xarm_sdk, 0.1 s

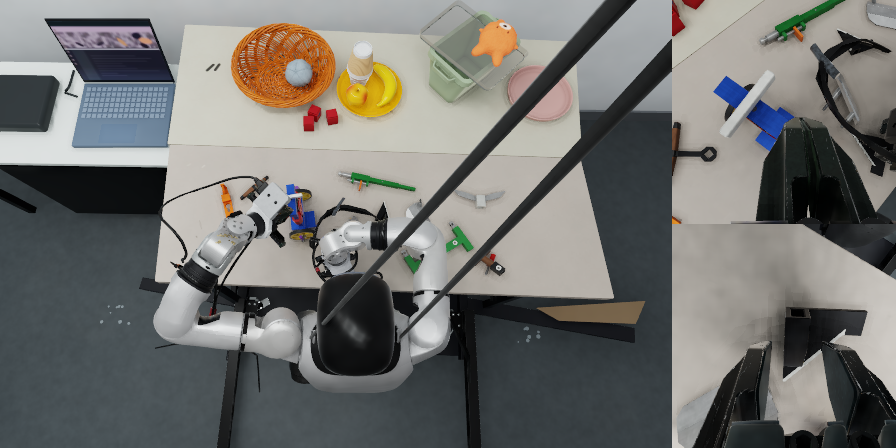R 192 34 25, 4 0 -100, -41 91 -2, 30. L 269 139 192, 52 -53 -67, -72 -69 0, 0. Camera -37 39 1046, 31 0 -95, 1 -100 1
right.set_servo_cartesian([191.7, 34.2, 25.5, -179.1, 2.0, -155.9])
right.set_gripper_position(311)
left.set_servo_cartesian([269.3, 138.7, 191.9, -179.9, -47.9, -46.1])
left.set_gripper_position(0)

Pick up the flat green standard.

right.set_servo_cartesian([189.8, 32.3, 17.5, -179.6, 1.1, -157.0])
right.set_gripper_position(265)
left.set_servo_cartesian([269.3, 138.6, 192.1, -179.8, -47.9, -46.1])
